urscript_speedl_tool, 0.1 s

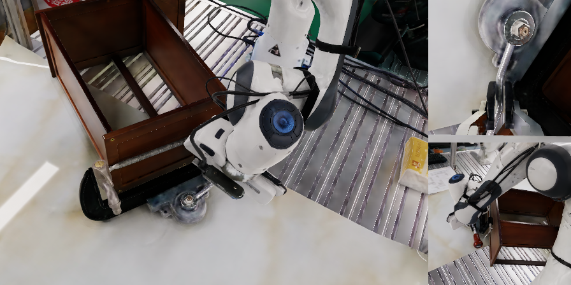R 86 726 457, -17 94 28, -84 -29 46, 8. Camera 776, 9 79 61, 99 -11 0

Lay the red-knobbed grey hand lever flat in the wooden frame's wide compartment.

speedl(in_tool([-0.008, 0.017, -0.209, 0.01, 0.03, -0.01]), a=5)
rq_move(255)
